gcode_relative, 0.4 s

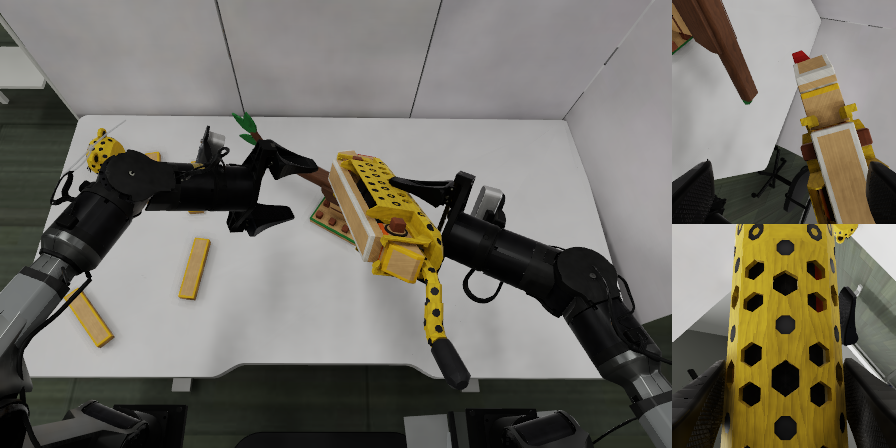R 260 -78 367, 49 86 -15, -61 21 -76, 62. L 311 51 321, 30 -81 -51, 38 -39 84, 84. Camera 4 -2 856, 43 -1 -90, 2 -100 2

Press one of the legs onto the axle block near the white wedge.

T1 G91 G1 X4.7 Y-2.9 Z-5.3 A2.7 B10.1 C-1.7 S21.3
T2 G91 G1 X28.3 Y27.8 Z-37.5 A10.0 B-1.8 C-0.3 S77.9
